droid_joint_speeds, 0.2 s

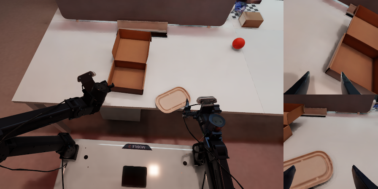R joints 4 5 5 -13 -3 -2, 240 -282 130, 97 11 -22, 11 -99 0, 88. L joints -44 61 32 -10 -47 -50, 292 194 150, 87 14 -48, 30 -91 29, 49. Camera -147 -23 828, 50 1 -86, 4 -100 2

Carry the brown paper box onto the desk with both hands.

[0.00, 0.00, 0.00, 0.00, 0.00, 0.00, 0.00, -0.09, 0.87, 0.97, -1.00, 0.08, -1.13, 0.45]
